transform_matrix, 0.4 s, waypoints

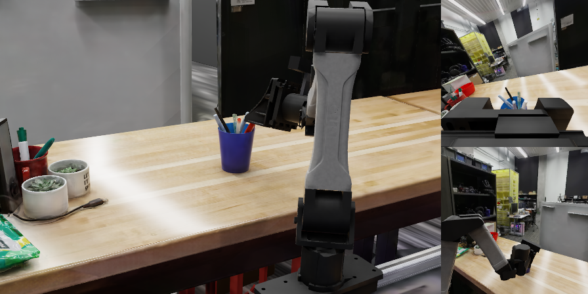R 421 -153 121, 97 23 -5, 20 -93 -32, 29. Camera -572 520 490, 81 -48 -34, -51 -86 2
matrix: 0.120 0.201 0.972 0.421 -0.300 -0.926 0.228 -0.153 0.946 -0.319 -0.050 0.121; gripper: 0.029

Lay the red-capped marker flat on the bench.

matrix: 0.126 0.189 0.974 0.421 -0.305 -0.927 0.219 -0.154 0.944 -0.325 -0.059 0.120; gripper: 0.030
